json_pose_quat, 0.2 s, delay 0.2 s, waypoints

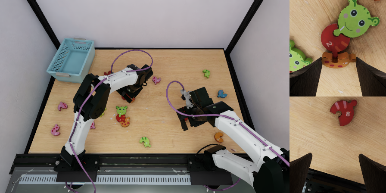R 180 -230 80, 35 15 -93, 38 -92 0, 88. L 358 74 28, 26 37 -89, 81 -59 0, 62. Camera -119 -3 849, 50 0 -86, 0 -100 0
{"right": {"position": [0.180, -0.230, 0.080], "rotation": [0.039, -0.963, -0.191, -0.187], "gripper": 0.088}, "left": {"position": [0.358, 0.074, 0.028], "rotation": [0.108, -0.867, -0.442, -0.206], "gripper": 0.062}}

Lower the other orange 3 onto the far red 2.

{"right": {"rotation": [0.037, -0.962, -0.195, -0.187], "gripper": 0.089}, "left": {"position": [0.358, 0.076, 0.028], "rotation": [0.107, -0.867, -0.442, -0.206], "gripper": 0.049}}
